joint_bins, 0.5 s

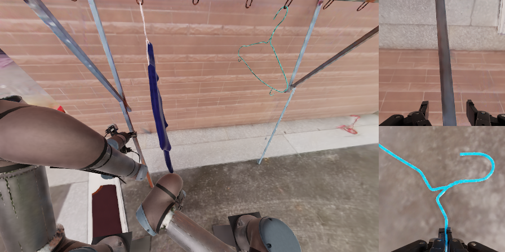R joints 143 9 85 -185 -99 -66, 232 150 70, 14 -7 -99, -87 -49 -9, 4. L joints 72 -55 134 -218 -75 -13, 612 320 654, 77 2 -63, -4 100 -1, 57. Camera 67 6 1356, 63 -12 -77, -12 -99 5

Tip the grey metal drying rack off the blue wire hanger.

149 95 176 126 99 117 1 128 128 128 128 128 128 167
